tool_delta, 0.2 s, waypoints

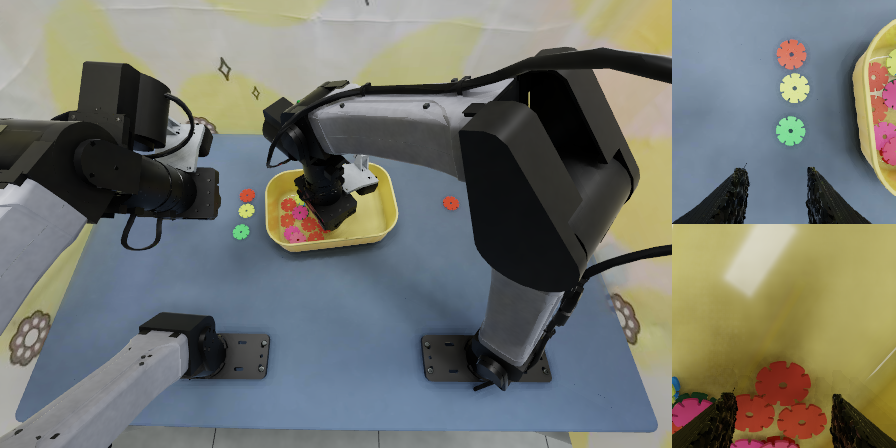R -26 500 260, 0 100 -1, 56 -1 -83, 49. L -212 394 234, -1 92 40, 100 2 -2, 32. Camera 538, -1 90 44, 100 2 0

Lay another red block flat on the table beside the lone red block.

R499500510500500501501 L502501498500501499499
